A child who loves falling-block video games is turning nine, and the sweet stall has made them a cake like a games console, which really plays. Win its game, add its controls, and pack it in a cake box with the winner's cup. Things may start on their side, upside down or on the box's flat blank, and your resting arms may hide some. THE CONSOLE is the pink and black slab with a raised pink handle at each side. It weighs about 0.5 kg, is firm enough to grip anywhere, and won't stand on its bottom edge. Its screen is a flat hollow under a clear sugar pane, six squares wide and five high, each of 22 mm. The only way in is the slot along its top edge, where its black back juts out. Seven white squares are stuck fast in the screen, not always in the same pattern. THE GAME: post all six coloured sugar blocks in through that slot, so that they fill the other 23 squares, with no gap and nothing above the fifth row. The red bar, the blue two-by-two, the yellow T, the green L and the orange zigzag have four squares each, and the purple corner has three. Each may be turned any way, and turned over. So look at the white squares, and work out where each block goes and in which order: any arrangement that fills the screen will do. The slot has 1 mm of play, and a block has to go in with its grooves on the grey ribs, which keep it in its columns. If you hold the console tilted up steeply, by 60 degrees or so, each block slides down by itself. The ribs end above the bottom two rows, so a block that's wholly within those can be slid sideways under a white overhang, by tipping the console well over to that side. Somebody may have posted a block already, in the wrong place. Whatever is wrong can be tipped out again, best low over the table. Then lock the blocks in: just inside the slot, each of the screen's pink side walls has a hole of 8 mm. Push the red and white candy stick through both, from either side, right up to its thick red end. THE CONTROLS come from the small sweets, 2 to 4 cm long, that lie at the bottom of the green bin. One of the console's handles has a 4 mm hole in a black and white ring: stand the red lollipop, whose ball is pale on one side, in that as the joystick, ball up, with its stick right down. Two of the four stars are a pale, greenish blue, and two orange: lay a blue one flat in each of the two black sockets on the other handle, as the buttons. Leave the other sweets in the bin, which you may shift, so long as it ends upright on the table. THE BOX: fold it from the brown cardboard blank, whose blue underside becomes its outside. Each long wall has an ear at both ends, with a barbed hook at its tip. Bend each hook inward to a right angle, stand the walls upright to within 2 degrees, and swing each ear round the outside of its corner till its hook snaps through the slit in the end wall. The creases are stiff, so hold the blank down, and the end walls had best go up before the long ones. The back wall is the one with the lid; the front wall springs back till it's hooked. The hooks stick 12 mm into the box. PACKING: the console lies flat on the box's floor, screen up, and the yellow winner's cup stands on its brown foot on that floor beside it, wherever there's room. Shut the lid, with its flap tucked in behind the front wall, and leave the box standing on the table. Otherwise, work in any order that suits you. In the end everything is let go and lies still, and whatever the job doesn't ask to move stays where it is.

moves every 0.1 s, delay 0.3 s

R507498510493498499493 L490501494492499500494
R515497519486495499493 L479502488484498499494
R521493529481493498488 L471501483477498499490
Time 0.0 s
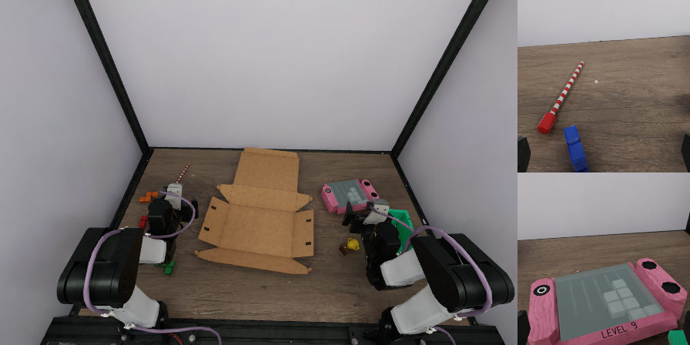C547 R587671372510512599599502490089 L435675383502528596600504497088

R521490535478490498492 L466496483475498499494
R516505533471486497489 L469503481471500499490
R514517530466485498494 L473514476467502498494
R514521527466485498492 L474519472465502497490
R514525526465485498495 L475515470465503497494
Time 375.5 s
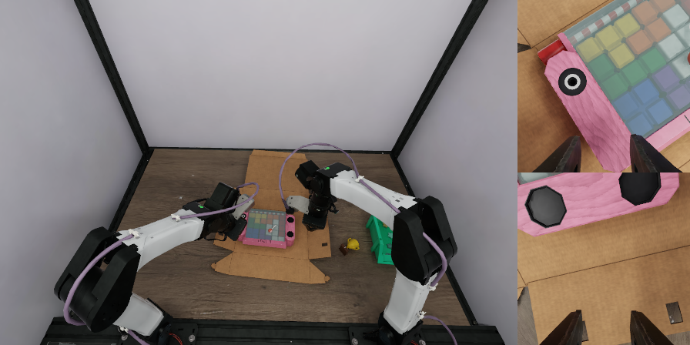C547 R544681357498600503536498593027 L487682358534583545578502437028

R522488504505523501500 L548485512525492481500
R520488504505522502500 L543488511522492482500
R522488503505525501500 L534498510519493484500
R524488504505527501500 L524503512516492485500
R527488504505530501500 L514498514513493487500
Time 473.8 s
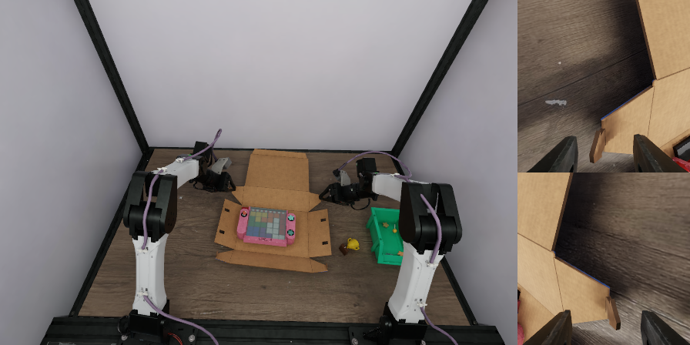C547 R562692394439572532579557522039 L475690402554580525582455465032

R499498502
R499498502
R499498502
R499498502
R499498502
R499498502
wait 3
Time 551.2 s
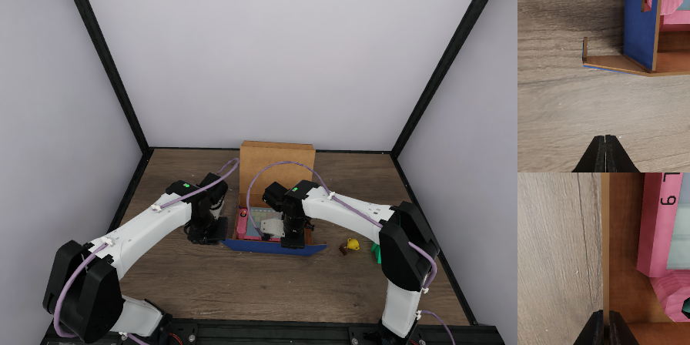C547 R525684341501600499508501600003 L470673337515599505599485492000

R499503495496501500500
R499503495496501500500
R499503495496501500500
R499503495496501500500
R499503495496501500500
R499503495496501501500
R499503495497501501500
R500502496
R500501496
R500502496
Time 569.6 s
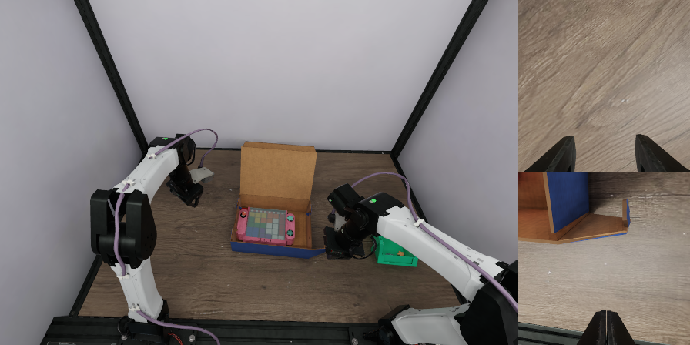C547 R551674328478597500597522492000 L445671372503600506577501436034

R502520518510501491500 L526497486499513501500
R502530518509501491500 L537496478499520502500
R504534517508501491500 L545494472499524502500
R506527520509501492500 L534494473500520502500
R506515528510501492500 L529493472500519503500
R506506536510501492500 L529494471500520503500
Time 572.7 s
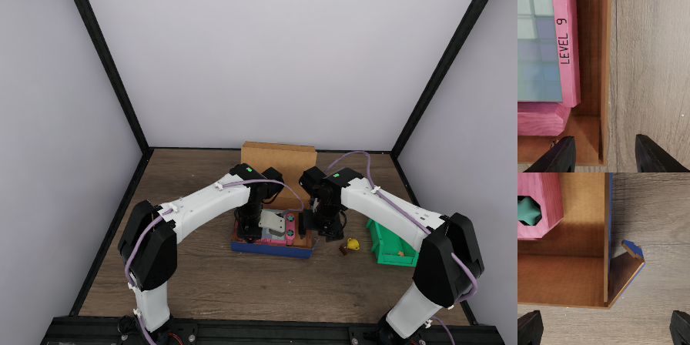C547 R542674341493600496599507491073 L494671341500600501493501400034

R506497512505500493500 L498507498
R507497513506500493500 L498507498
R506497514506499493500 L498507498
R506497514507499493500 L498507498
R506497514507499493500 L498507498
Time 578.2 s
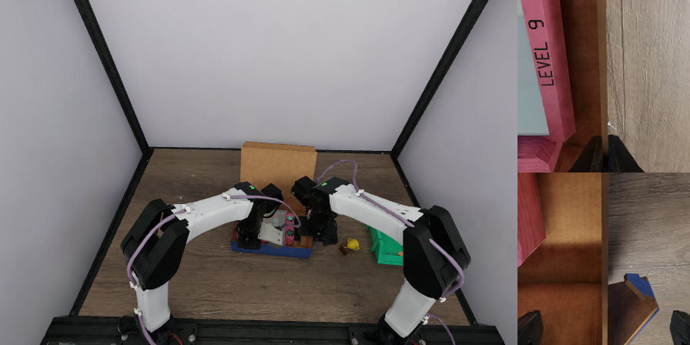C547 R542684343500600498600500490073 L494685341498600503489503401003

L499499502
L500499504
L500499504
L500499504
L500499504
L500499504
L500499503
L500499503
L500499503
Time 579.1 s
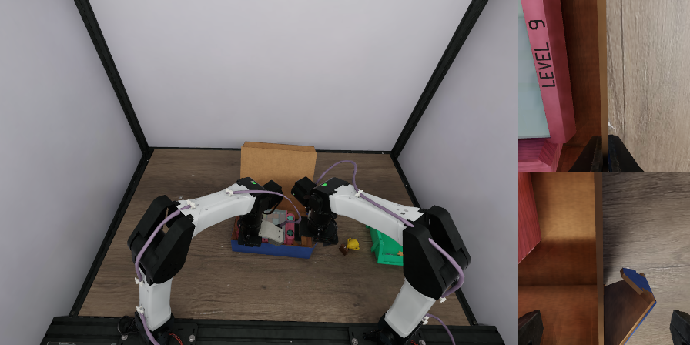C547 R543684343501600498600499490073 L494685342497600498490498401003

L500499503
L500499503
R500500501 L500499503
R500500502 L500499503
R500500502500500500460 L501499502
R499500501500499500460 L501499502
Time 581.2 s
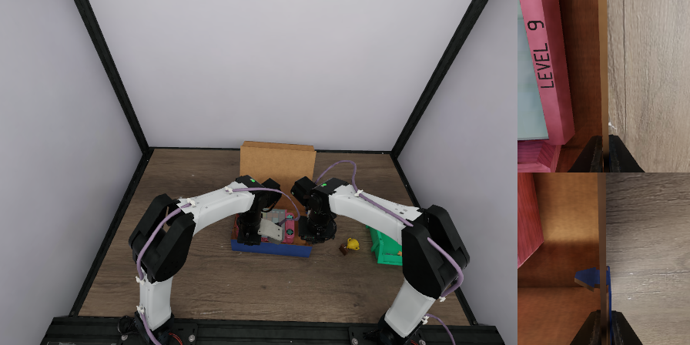C547 R542685344500600500600500490005 L494685343498600496490496401003

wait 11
R501499499500500499540 L500499499500500500521
R500499499500500499540 L500499499500500500521
R499499500500500500531 L500500499500501500516
R495499505502500502500 L500501498499503500500
R495500505503500502500 L499501498499504500500
R495500506503500502500 L499501498499505500500
R495500506503500502500 L499501498499505500500
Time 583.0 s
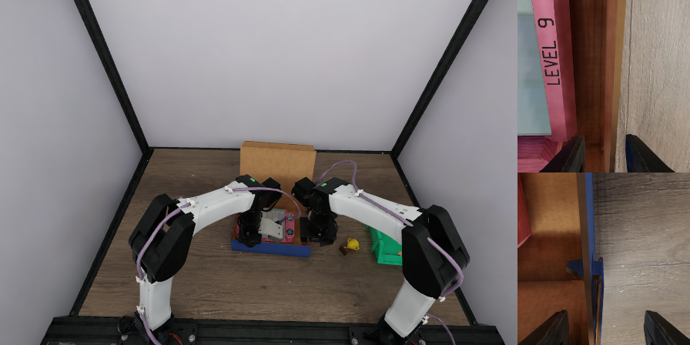C547 R544684342503600497600497491043 L494685343498600497495497400023

R495486506503500502500 L499489498499505500500
R495471506503500502500 L499476498499505500500
R499464507503494502500 L490465502499500500500
R504463508503489502500 L478461503498495501500
R510476506501482500500 L462472507498489501500
R513485506501476500500 L453481510498484501500
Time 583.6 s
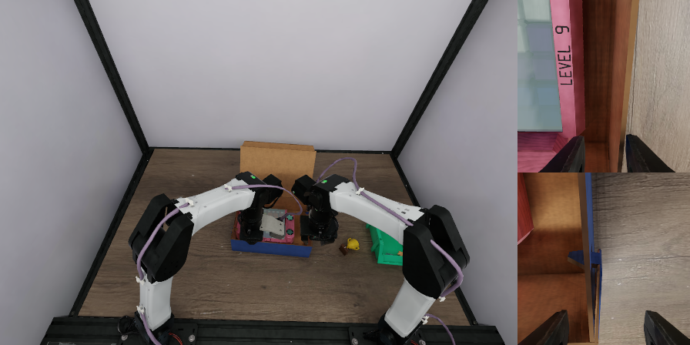C547 R544680342503600496600497491043 L496681345500600499495499400023

R508492506502479501500 L461489504498489501500
R508496508503477501500 L462495504498488500500
R509497510504475501500 L462499504498488500500
R507497511505479501500 L468501501497491500500
R509498512505477500505 L463500505498488500500
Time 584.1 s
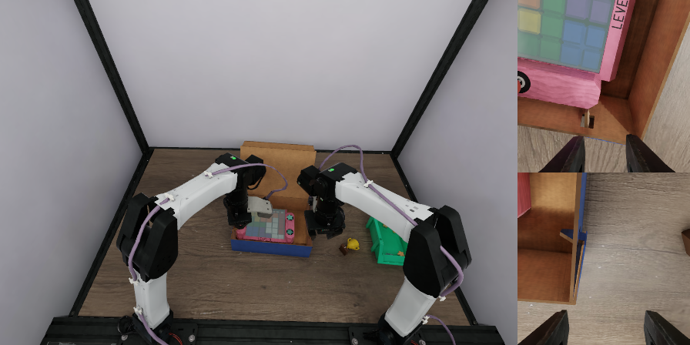C547 R548674342505600492600495508043 L485672353501600501515501401023

R510499511504475500505 L464500507499487499505
R509499510505478500500 L472501503499490499500
R511500510504477500500 L467500505499488498500
R512500510504475499500 L466500506499487498500
R510501509504479499500 L472500504499490498500
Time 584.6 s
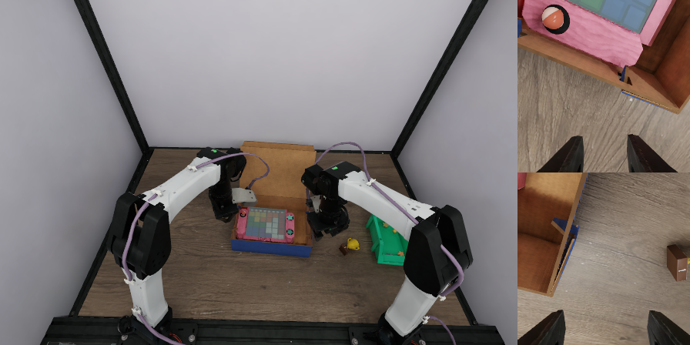C547 R551674343507599491595496531047 L473672358501600501536501407026

R512501508504477499500 L469500507500488498500
R513502508503475499500 L469500509501487497500
R512502507504479499500 L477500507501490497500
R513501508504477499500 L472499512501488497500
R513501508504475499500 L471499514501487497500
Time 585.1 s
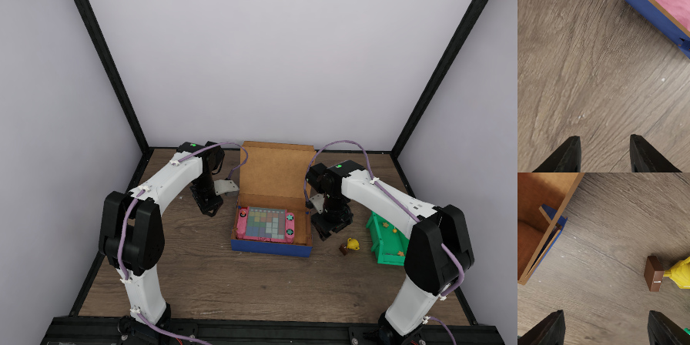C547 R555674345510599491585496553047 L461671363501600502555501416028

R510500509505478500500 L478499513501490497500
R512500510505476499505 L476501514501489497500
R513501510505474499505 L478504512500490497500
R515501511505471499505 L486504509499494497500
R516501513505469499500 L491504506500498497500
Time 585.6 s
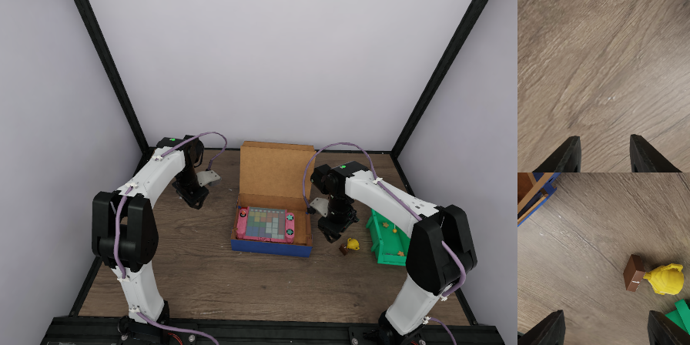C547 R560675345514599490570497571048 L449670369501600505572503431028

R516501514505468499500 L500504502499502497500
R516501515505467499500 L504504499499505497500
R516502514505466499500 L504504499499505497500
R516502514505466499500 L504504499499505498500
R516502515505466499500 L503504499499505498500
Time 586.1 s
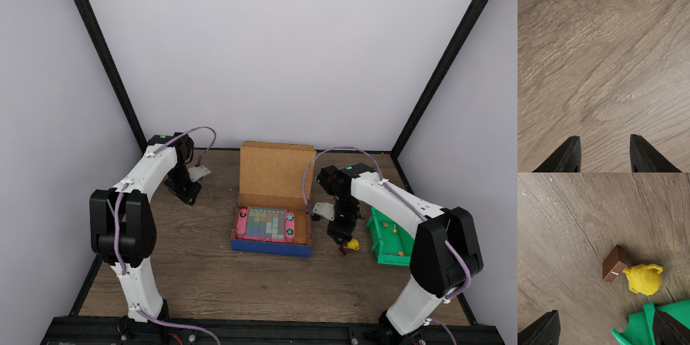C547 R566676345518598492545499589053 L443670372501600506579502439028

R515501515505466499500 L503504499499505498500
R515502516505466498505 L503504499499505498500
R515502515505466498505 L503504499499505498500
R516502515505466498505 L503504499499505498500
R516501515505466498500 L503504499499505498500
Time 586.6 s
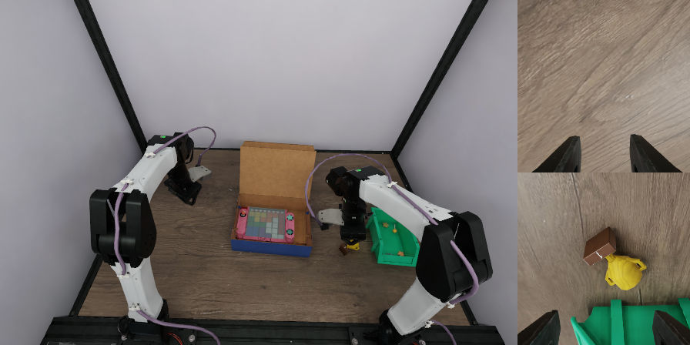C547 R572677346521598495511503599054 L443670372502600506579502439028

R516501516505466498500 L502504499499504499500
R515501516505467498500 L501503499499503499500
R511501514506474498500 L500503499
R507503513507481499500 L500502499
R503505513507486499500 L500502499
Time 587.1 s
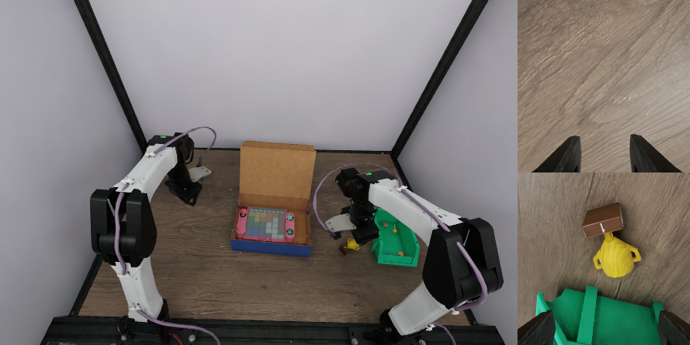C547 R578678347522597500476506597059 L444670372503600505578501438028

R503507513507489499500 L500502499
R503508513507491499500 L500502499
R504509512508492499500 L500502499
R503509511508493499500 L500502499
R502505511508494500500 L499502499
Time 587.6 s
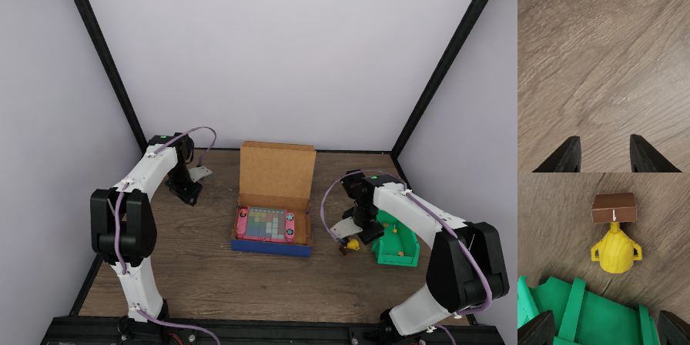C547 R581680348522597503458507591059 L444670372504600505578500437028

R501501512508496500500
R501498513508497500500
R501498512508498500500
R500498511508498500500
R500498511508498500500
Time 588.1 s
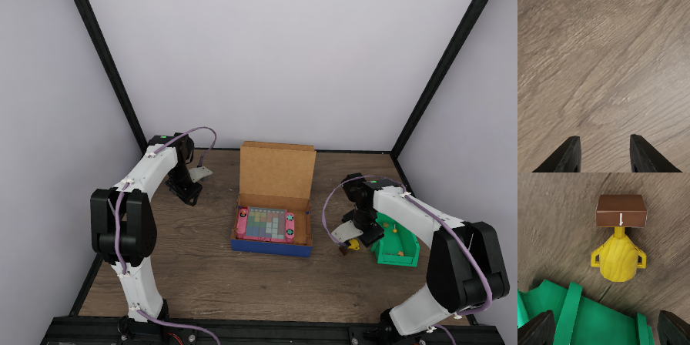C547 R582683348522597504453507588059 L444670372504600505577500436028

R500498510507498500500
R500498510507498500500
R501498510507498500500
R500498510507498500500
R500498510507498500500
R500498510507499500500
R500498510507499500500
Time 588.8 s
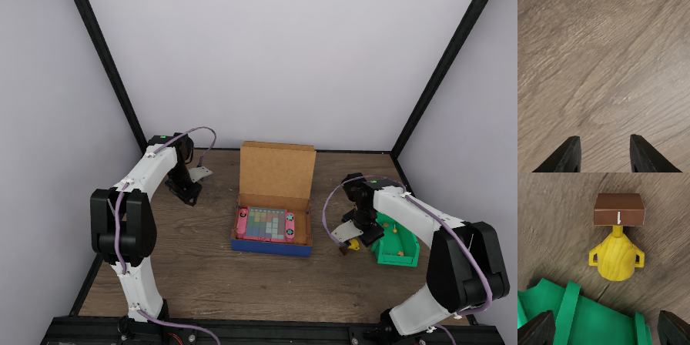C547 R582683348522597505453507588059 L444670372504600505577500436028

R500498510507499500500
R500498510507499500500
R500498510507499500500
R500498509507499500500
R501499507505499500500
R501500504503499500500
R500501503
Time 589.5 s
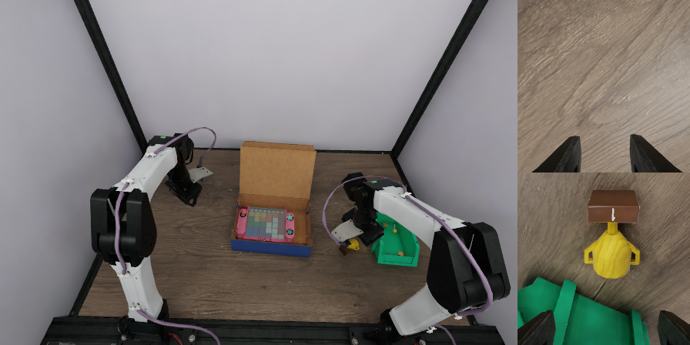C547 R582683350522597507453504588059 L444671372504600504577500436028

R500501502
hold
hold
R498513500
R496523499
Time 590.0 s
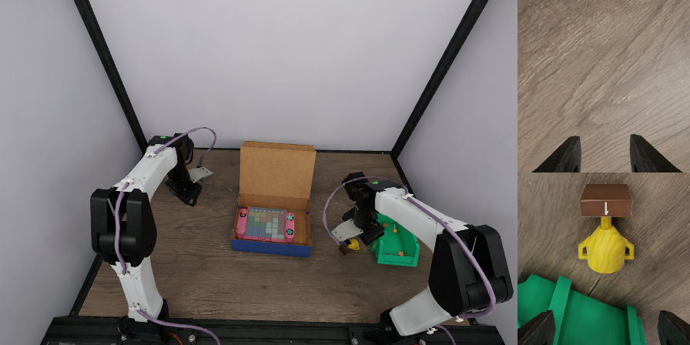C547 R582682350522597510452502588059 L444671372504600504577500436028

R495523499
R495523502
R495521505
R495524503
R495523502
R495519502
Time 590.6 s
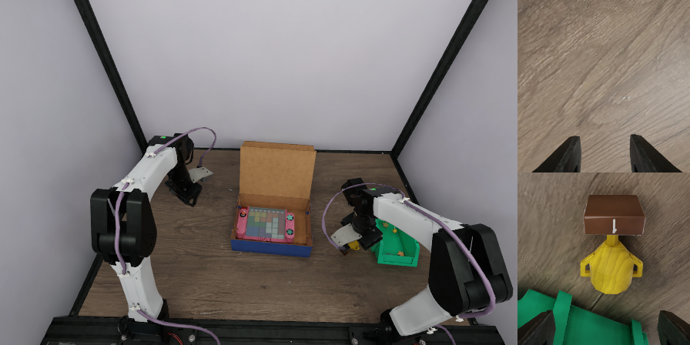C547 R582688349522597510452502588059 L444671372504600504577500436028

R496516503
R496515502
R497515501
R497516500
R497514500
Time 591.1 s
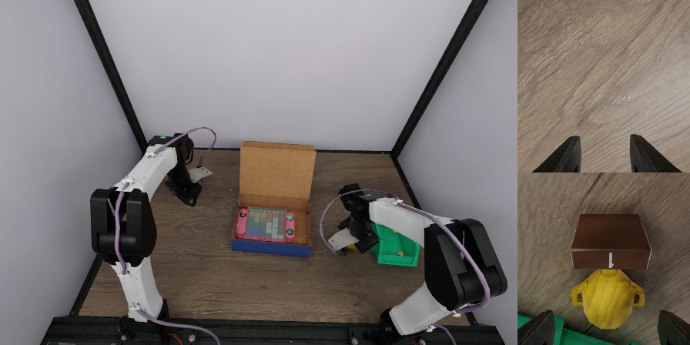C547 R581693350522597511451501587059 L444671372504600504577500436028

R497511500
R497508500
R497507499
R497507498
R498507498
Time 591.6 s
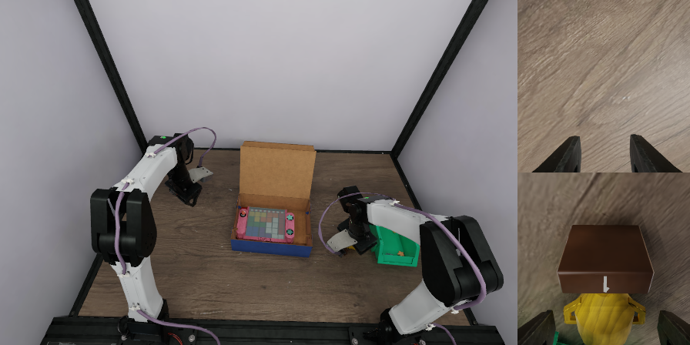C547 R581696350522597511451501587059 L444671372504600504577500436028

R498507497
R498507497
R498507497
R498506498
R498506498
R498506498
R498504498
R498504499
R498504498
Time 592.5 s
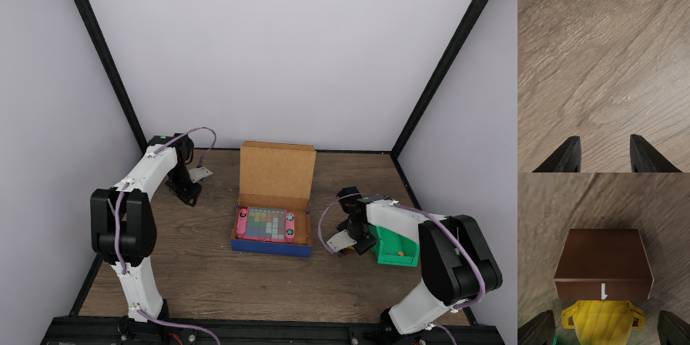C547 R581697350522597511451501587059 L444671372504600504577500436028

R498504498
R498504498
R498504498
R499504498
R499504499
R500503499
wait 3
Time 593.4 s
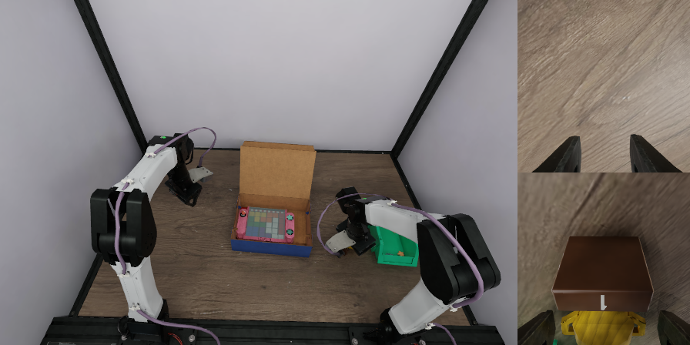C547 R581698350522597510452502588059 L444671372504600504577500436028

R500501500500500499495
R500501500500500499495
R500501500500500500494
R500501500500500500494
R500501500500500500494
R500500500500500500494
R500500500500500500494
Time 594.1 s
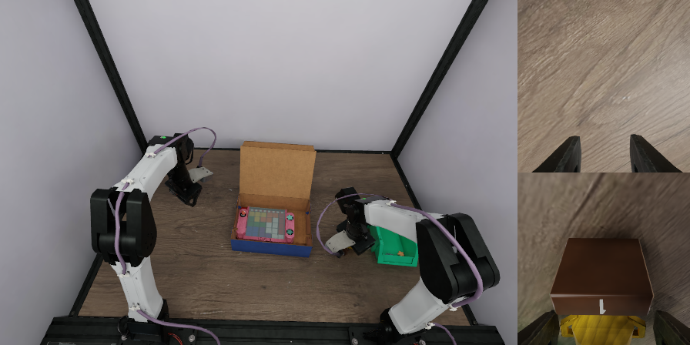C547 R581698350523597511452502588053 L444671372504600504577500436028

R500500500500500500494
R500500500500500500494
R500500500500500500494
R500500500500500500495
R500500500500500500507
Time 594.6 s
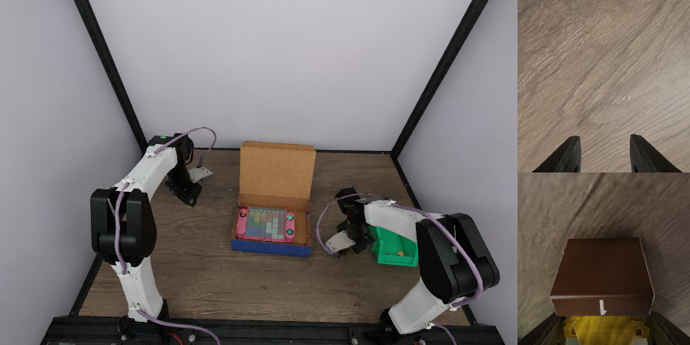C547 R581698350523597511452502588045 L444671372504600504577500436028

R496488498
R493475497500502500500
R491473500500510500500
R491471506502518501500
R494477511503524501500
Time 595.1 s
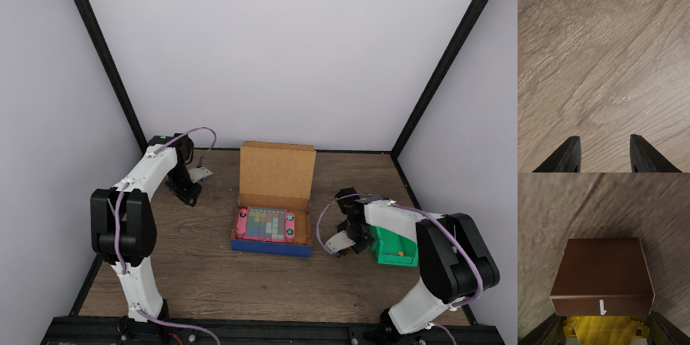C547 R581698350523597510452502588045 L444671372504600504577500436028

R497486509501528500500
R498494506499529500500
R497495506499530500500
R498493508500530500500
R498491509500531500500
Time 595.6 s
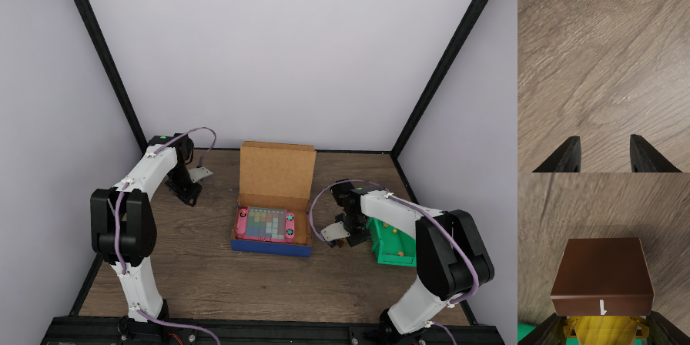C547 R578692352524597507471501596045 L444671372504600504577500436028

R498492509500531500500
R497493508500531501500
R496493507500531501500
R496493507500531502500
R496493507500531502500
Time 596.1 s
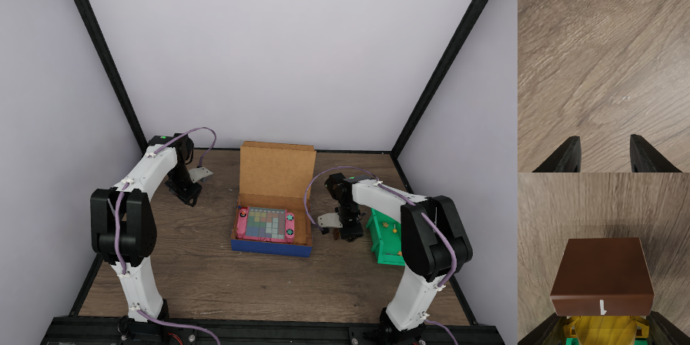C547 R577692356527596498504501600045 L444671372504600504577500436028

R497493507500532502500
R497493506499532502500
R496493507499532502500
R496493506499532502500
R496493506499532502500
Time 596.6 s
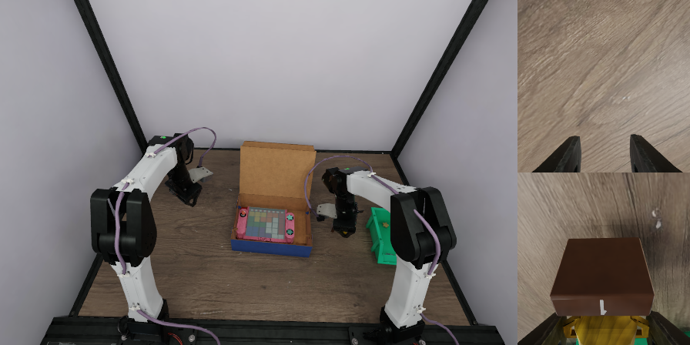C547 R576692360526596490537499593045 L444671372504600504577500436028

R495493505499531502500
R495493506499531502500
R495493506499532503500
R495493506499532503500
R496493506498532503500
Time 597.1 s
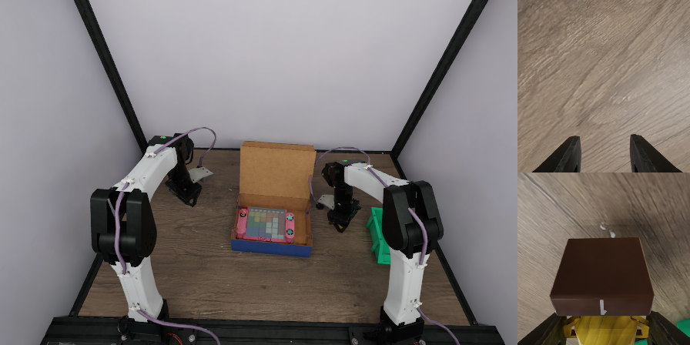C547 R575692363521596483567498575045 L444671372504600504577500436028

R495493507498532502500
R495493507498532502500
R494493506498532502500
R495492505499531502500
R495492506499532503500
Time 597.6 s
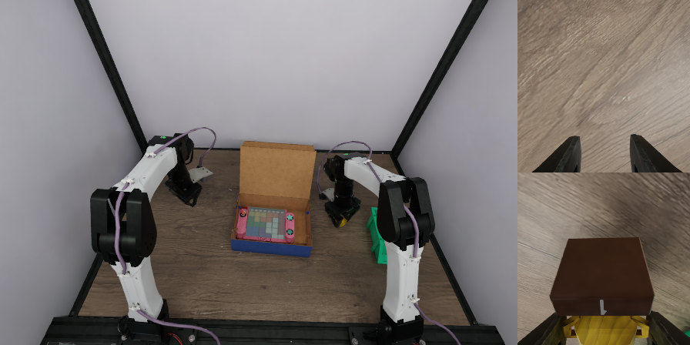C547 R574692367514596478588498547045 L444671372504600504577500436028

R495494507499532503500
R494496509499532503500
R495501506498524502500
R496504503498517502500
R497504501499511502500
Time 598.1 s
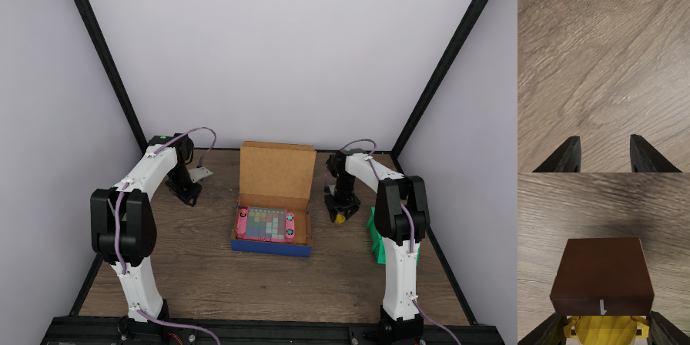C547 R572692370506597475599498514045 L444671372504600504577500436028

R498502502500507503500
R499504502500505503500
R499506501500503503500
R500509499499503502500
R500510499499502502500
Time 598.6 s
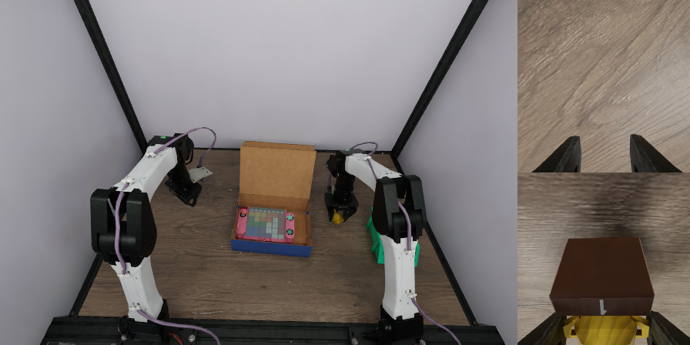C547 R571695371502597474600498498045 L444671372504600504577500436028

R500507500499502502500
R500504500499502502500
R500501500499502502500
R500500499499502502500
R500500499499502502500
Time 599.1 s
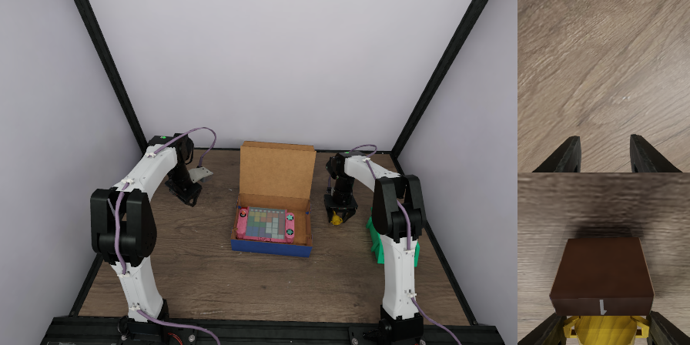C547 R571697371501597474600498497045 L444671372504600504577500436028

R500501499499502502500
R500502499499502502500
R500502498499502502520
R500501498498502502520
R500500498498502502514
R500500499499501502500
R500499499499501503500
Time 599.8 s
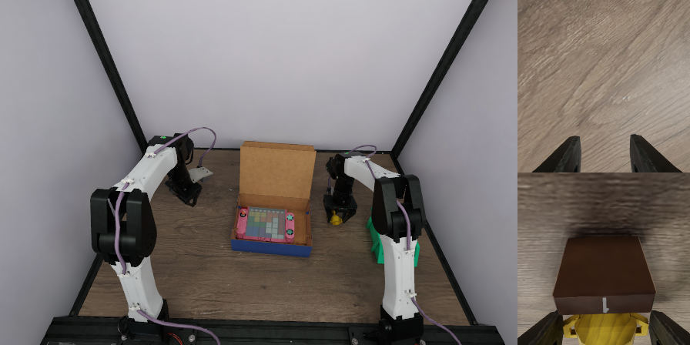C547 R571698372501597475600498497056 L444671372504600504577500436028

R500499499499501503500
R500488500
R500477500499500502500
R499474501507500502500
R498472502515499502500
R498476501522499502500
R497475506529499502500
R497477515533500502500
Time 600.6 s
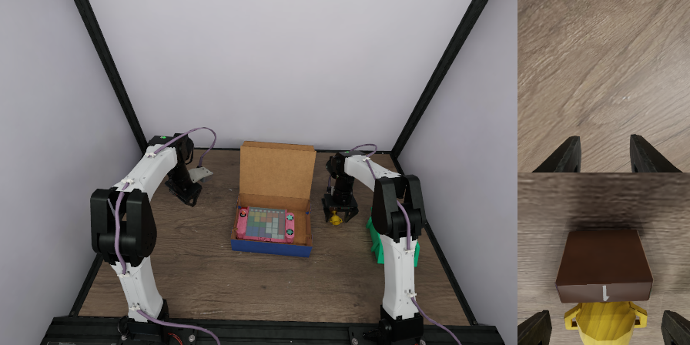C547 R571697371501597475600498497063 L444671372504600504577500436028

R496482519534500501500
R496485521535500501500
R497485521535500501500
R497483522536500501500
R497480524537501502500
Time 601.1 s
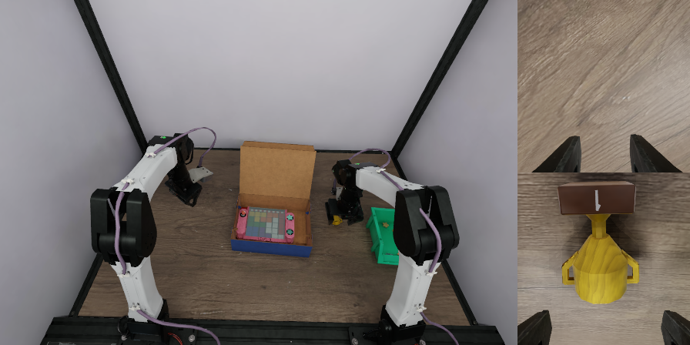C547 R572693366501600499600499497063 L444671372504600504577500436028

R496479524537501502500
R496478523537501502500
R496477524538501502500
R496476523538501502500
R496475523539501502500
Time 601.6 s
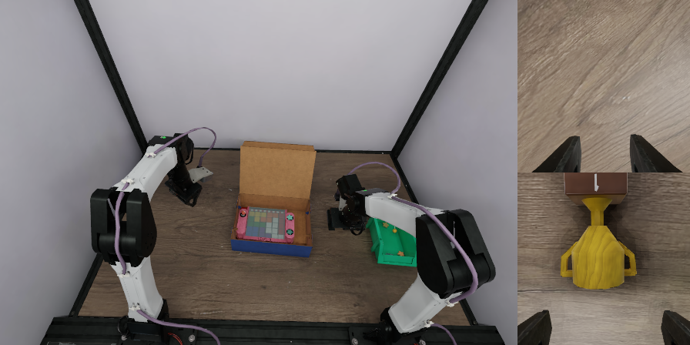C547 R572694365502595530600498498063 L444671372504600504577500436028

R496473524539501502500
R496471524540501502500
R496469524541501502500
R496468522541500502500
R495466521542500503500
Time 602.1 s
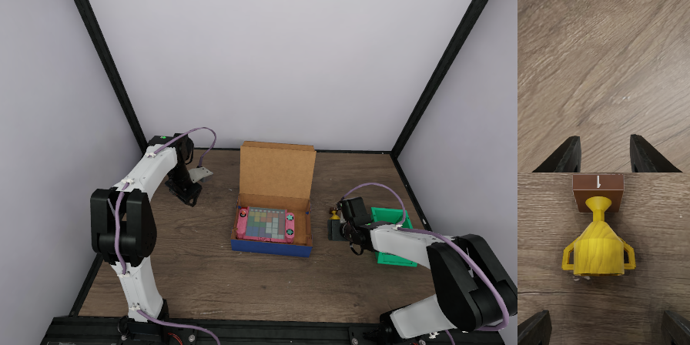C547 R572696363503581558600498498063 L444671372504600504577500436028

R495466520539500502500
R495468519535500502500
R495468518533500502500
R496465518529500503500
R496464517523500503500
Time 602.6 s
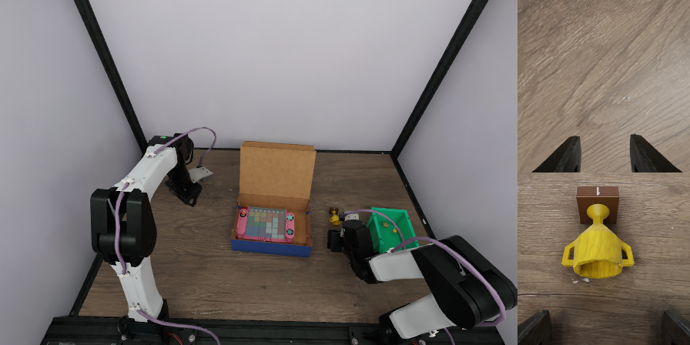C547 R572698362503560580600498498063 L444671372504600504577500436028

R496464516518500502500
R496468515515500502500
R497474512512500501500
R497477510510500501500
R497481508508499500500
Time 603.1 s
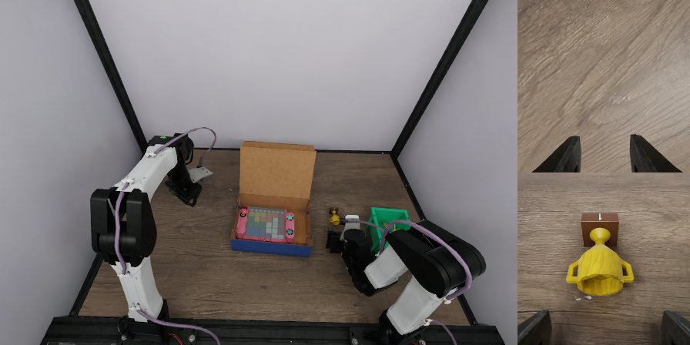C547 R572696364503545589600499497063 L444671372504600504577500436028

R497482508507499500500
R497482508507499500500
R497483508507499500500
R497482508507499500500
R497482508507499500500
R497483508507499500500
R497483508507499500500
R497482508507499500500
R497483508507499500500
R497483508507499500500
R497483508507499500500
R497482508507499500500
R497483508507499500500
R497483507507499500500
R497483507507500501500
